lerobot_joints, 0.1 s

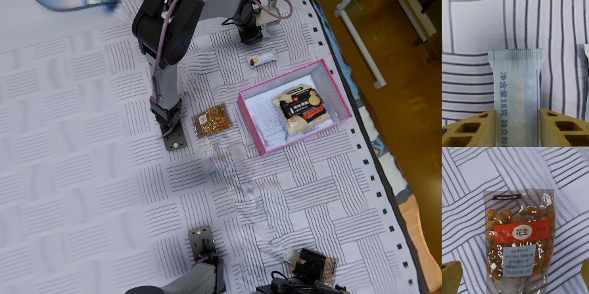R joints -18 66 38 -27 3 12, 275 -329 97, 52 -23 -82, -49 -87 -7, 94. L joints 34 105 65 -27 10 31, 356 434 44, 42 7 -90, 2 -100 -7, 30. Camera 105 -24 804, 4 15 -99, 96 -28 0
{"right_j1.pos": -17.9, "right_j2.pos": 66.1, "right_j3.pos": 37.6, "right_j4.pos": -26.9, "right_j5.pos": 3.5, "right_j6.pos": 11.8, "right_grip.pos": 99, "left_j1.pos": 33.7, "left_j2.pos": 105.4, "left_j3.pos": 65.5, "left_j4.pos": -26.9, "left_j5.pos": 10.2, "left_j6.pos": 31.3, "left_grip.pos": 32}

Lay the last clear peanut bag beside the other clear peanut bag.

{"right_j1.pos": -17.9, "right_j2.pos": 66.1, "right_j3.pos": 37.6, "right_j4.pos": -26.9, "right_j5.pos": 3.5, "right_j6.pos": 11.8, "right_grip.pos": 100, "left_j1.pos": 34.0, "left_j2.pos": 110.3, "left_j3.pos": 67.3, "left_j4.pos": -26.6, "left_j5.pos": 13.1, "left_j6.pos": 31.8, "left_grip.pos": 28}
